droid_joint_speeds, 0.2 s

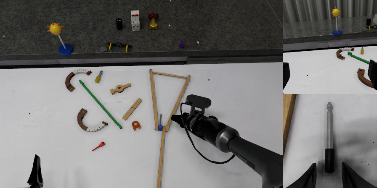R joints 26 102 -48 -40 29 78, 343 -223 18, 42 -15 -89, -32 -95 0, 29. L joints 1 1 3 -3 7 7, 188 300 189, 100 2 -7, 1 -100 -10, 100. Camera 91 -23 710, 48 -2 -88, -5 -100 0

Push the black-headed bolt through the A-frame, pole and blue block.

[-0.02, 0.06, 0.01, -0.07, -0.06, 0.07, 0.71, 0.00, 0.00, 0.00, 0.00, 0.00, 0.00, 0.00]
